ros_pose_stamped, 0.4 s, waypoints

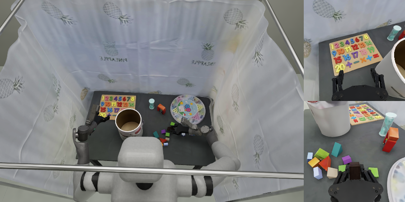R 452 -164 63, 25 87 -43, 96 -28 0, 29. L 471 329 211, 79 -20 -58, -25 -97 -1, 72. Camera -121 -33 1366, 53 2 -85, 4 -100 0
right_pose: {position: {x: 0.4518, y: -0.1644, z: 0.0627}, orientation: {x: -0.675, y: -0.508, z: -0.429, w: 0.320}}
right_gripper: {position: 0.0288}
left_pose: {position: {x: 0.4708, y: 0.3291, z: 0.2109}, orientation: {x: 0.881, y: -0.114, z: 0.456, w: 0.053}}
left_gripper: {position: 0.0724}

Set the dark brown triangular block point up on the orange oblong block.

right_pose: {position: {x: 0.4558, y: -0.1647, z: 0.0737}, orientation: {x: -0.675, y: -0.508, z: -0.431, w: 0.318}}
right_gripper: {position: 0.0140}
